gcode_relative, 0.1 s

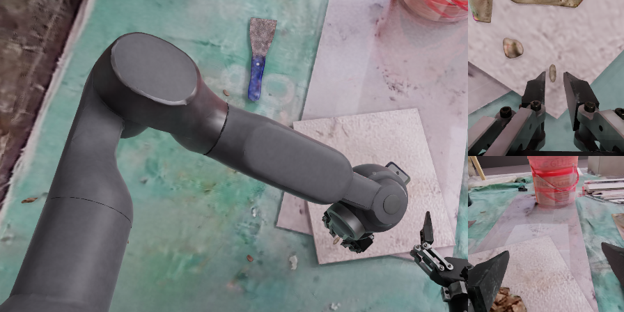R 417 -216 193, 95 14 -26, 15 -99 0, 88. L 373 -63 33, 6 -2 -100, -49 -87 -1, 18. Camera 93 59 1028, 36 11 -93, 30 -96 0

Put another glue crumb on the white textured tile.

T2 G91 G1 X-3.2 Y4.7 Z6.7 A0.0 B0.4 C3.9 S19.1
